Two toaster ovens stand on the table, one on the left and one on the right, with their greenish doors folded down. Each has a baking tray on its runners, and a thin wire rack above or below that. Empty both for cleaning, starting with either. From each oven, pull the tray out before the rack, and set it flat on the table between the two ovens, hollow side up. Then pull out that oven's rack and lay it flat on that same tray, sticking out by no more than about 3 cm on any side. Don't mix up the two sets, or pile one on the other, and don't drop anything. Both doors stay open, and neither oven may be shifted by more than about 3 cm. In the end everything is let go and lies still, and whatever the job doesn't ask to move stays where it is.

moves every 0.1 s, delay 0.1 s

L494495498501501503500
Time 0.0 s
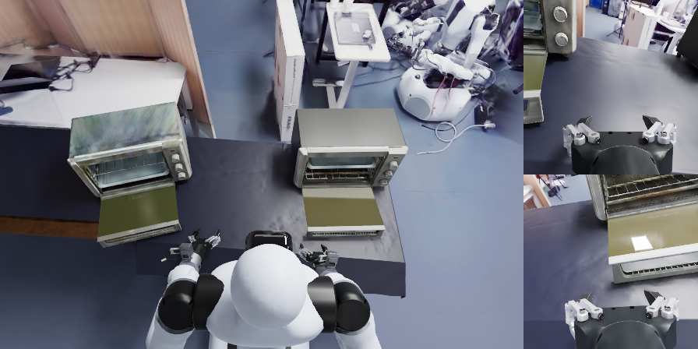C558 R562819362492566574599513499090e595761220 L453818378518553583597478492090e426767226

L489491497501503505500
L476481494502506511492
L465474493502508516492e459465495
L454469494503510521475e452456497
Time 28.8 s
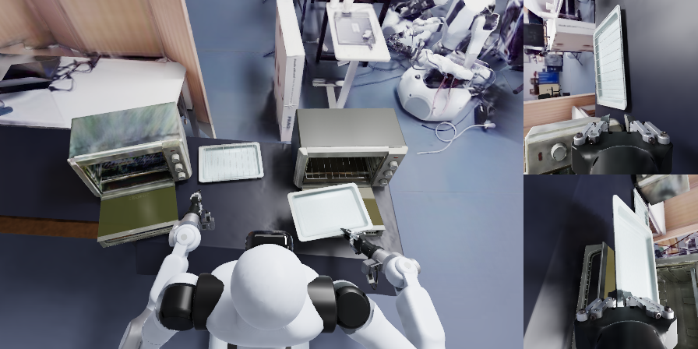C558 R585799367453555569487418556011e626734230 L442799412498551586501586449027e414783264

R436508492499486500491
R434506496499486501491
R434503500499487500491
R435502502499489500491
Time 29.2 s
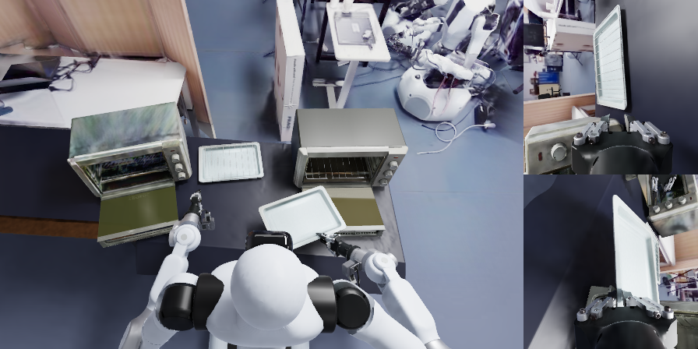C558 R560802365441556559477419554011e634734241 L442799412498551586501586449027e414783264

R440500503500491500491
R445500504500492500491
R450500506499495500491
R452500507499497499491
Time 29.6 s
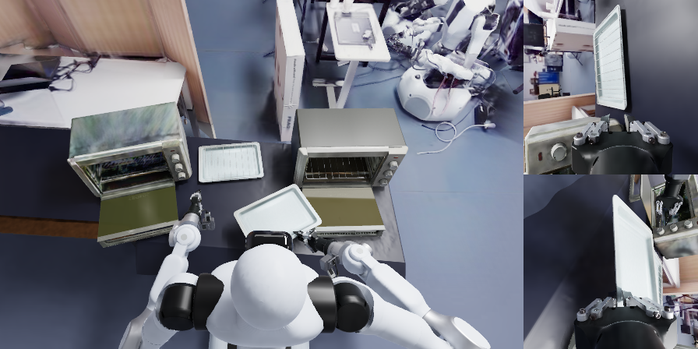C558 R538803368437557552472420553011e640742261 L442799412498551586501586449027e414783264

R449503513500501500491
R445505519500504501491
R455519526499510501491
R468532533499516500491
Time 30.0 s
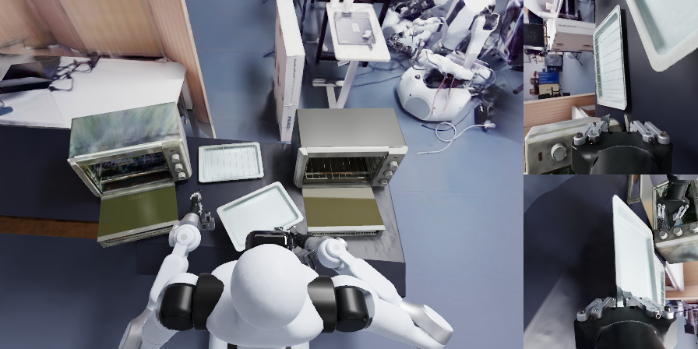C558 R520807375441557557475420555011e630764270 L442799412498551586501586449027e414783264

R487541529498516500491
R498540524498513501491
R509534520499510499491
R508526514499507499491
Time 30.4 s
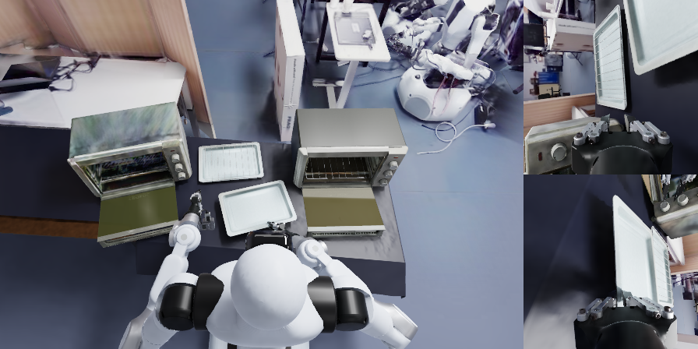C558 R518822386453559566486421560011e617779273 L442799412498551586501586449027e414783264

R506515510500504500491
R504510507
R502505503
R501502501
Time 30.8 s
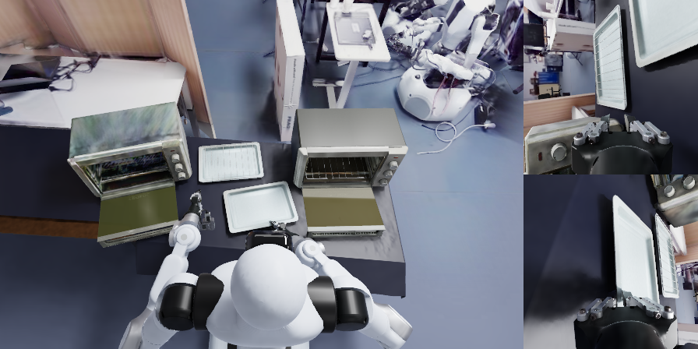C558 R519826389455558568489421560011e614781273 L442799412498551586501586449027e414783264

hold
hold
hold
R500498500500501500518
R500494500500501500518
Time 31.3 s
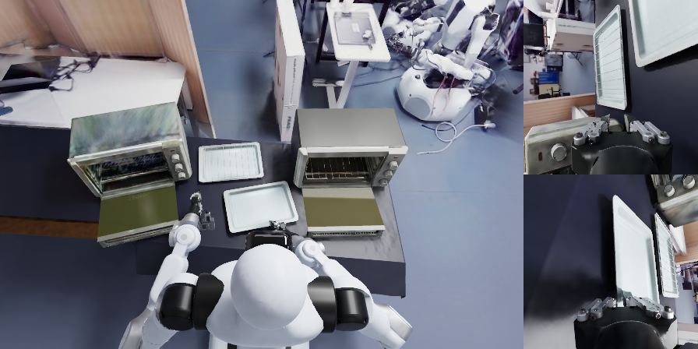C558 R520826389456558568489421560012e615781272 L442799412498551586501586449027e414783264

R501494492500500500515
R502496485500500500505
R505494475
R506489470
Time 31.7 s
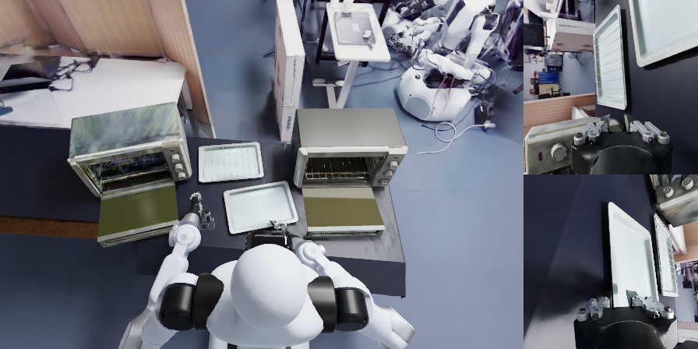C558 R520824384456559568489421561027e617778269 L442799412498551586501586449027e414783264

R516479475503502500500
R526471482506505500500
R541467506509507499500
R550466525510507499500e516476485
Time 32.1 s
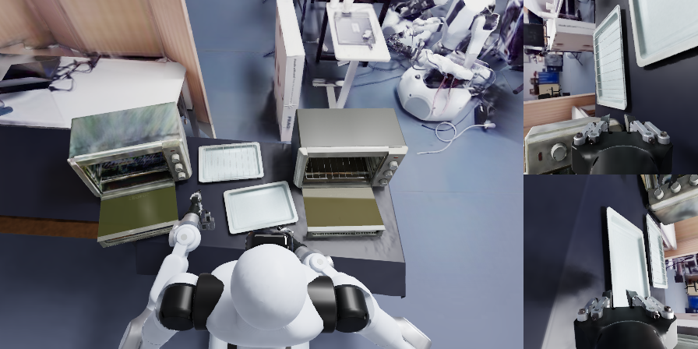C558 R530814378460553575493417555027e623769261 L442799412498551586501586449027e414783264

R558470540511507498500e513481492
R557475542510506498500
R560482545510506498500
R561485545510506498500
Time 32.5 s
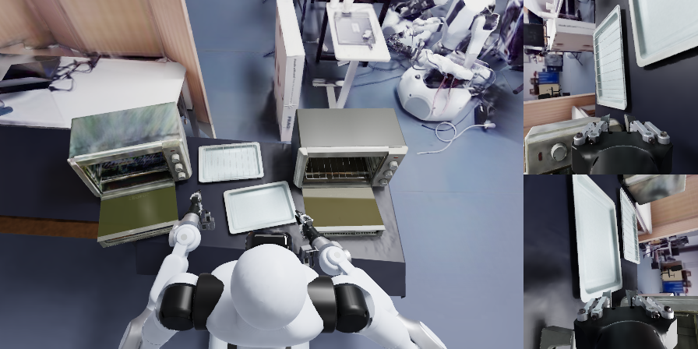C558 R552802395467541585496409542027e628763258 L442799412498551586501586449027e414783264

R564492543510507498500
R564495543511507498500
R566501542511506498500
R567504540511506499500
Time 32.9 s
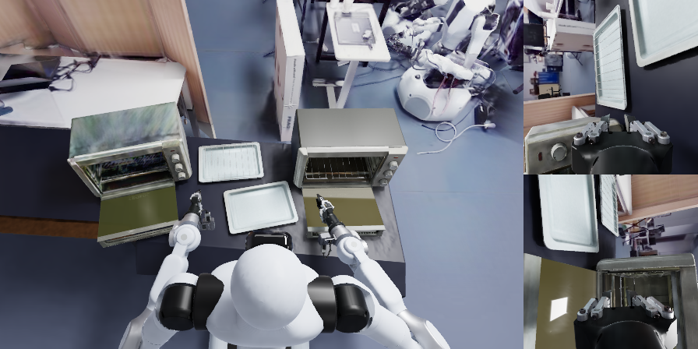C558 R576799412475527593498404527027e629763260 L442799412498551586501586449027e414783264

R564508535510507500500
R559511530509506500500
R543510521507504500500e498507512
R530509513504503499500
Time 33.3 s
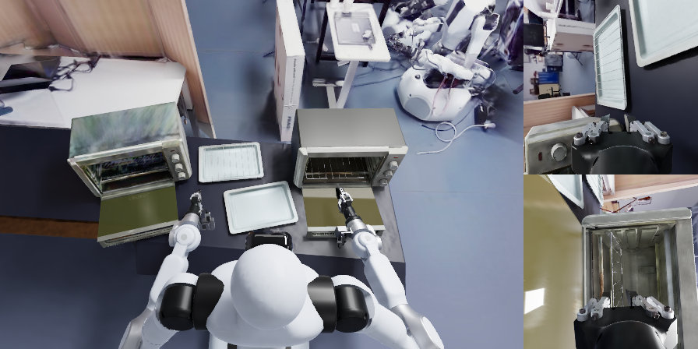C558 R599801423482514597500401514027e627766264 L442799412498551586501586449027e414783264

R512506505
R504502502
hold
hold
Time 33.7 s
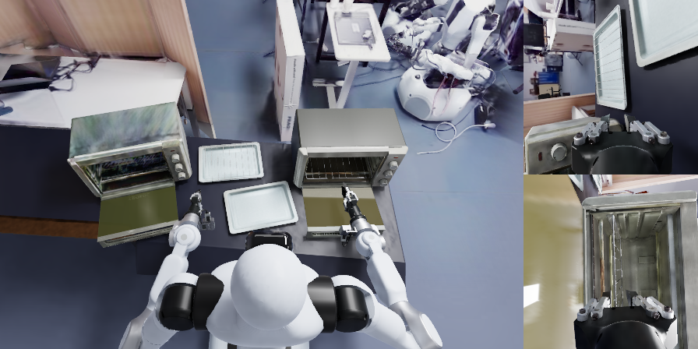C558 R602802425484513598499401513027e627768267 L442799412498551586501586449027e414783264

R498502506
R496503512
R495504521
R494505527
R494504528
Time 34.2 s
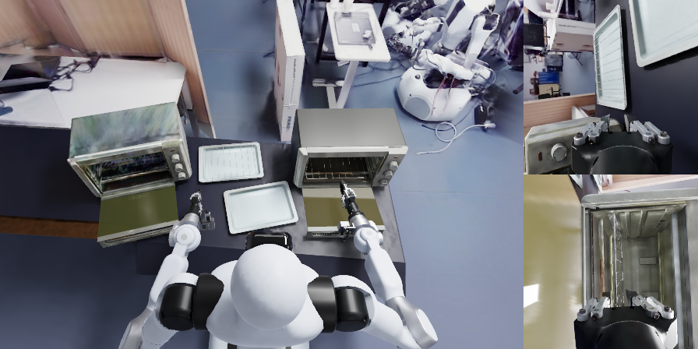C558 R600804432483513598499401513027e625771272 L442799412498551586501586449027e414783264

R495504526
R497504518
R498503511
R499502505500500500473
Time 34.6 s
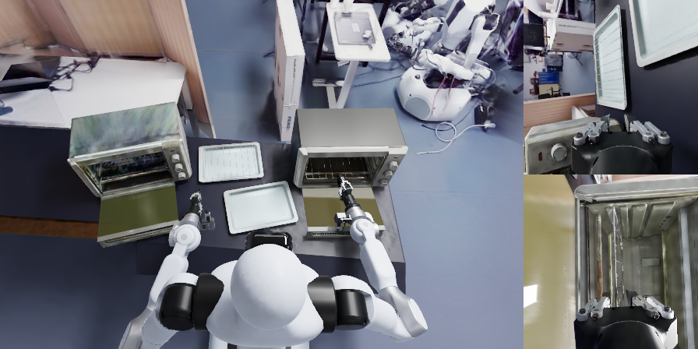C558 R599805440483513598499401513027e623774279 L442799412498551586501586449027e414783264

R499501502500500500473
R499501500500500500483
hold
R500502491
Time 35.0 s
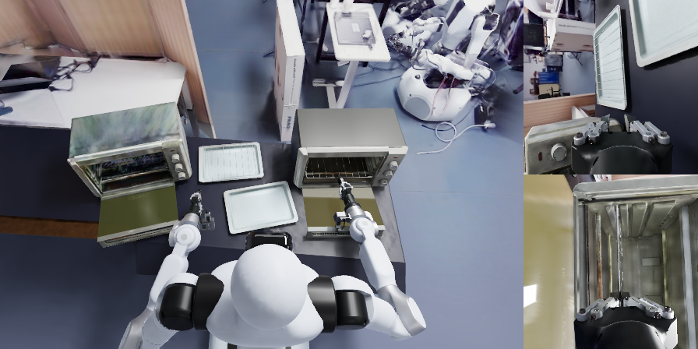C558 R599804440483512598499401512004e623774278 L442799412498551586501586449027e414783264

R500501482
R502500462
R503499447
R503496436
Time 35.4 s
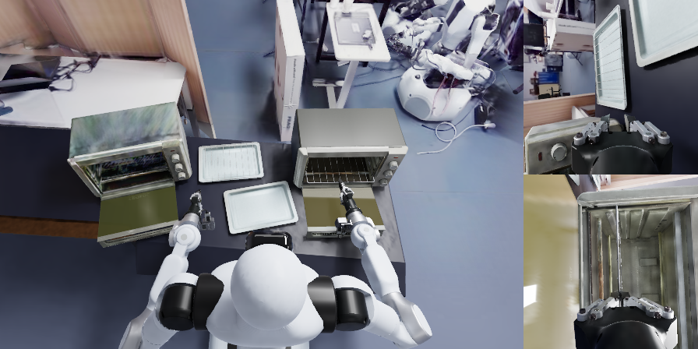C558 R600804428484512598499401512004e626768268 L442799412498551586501586449027e414783264

R502493432e519455448
R502492430e515450449
R501493431
R502496435
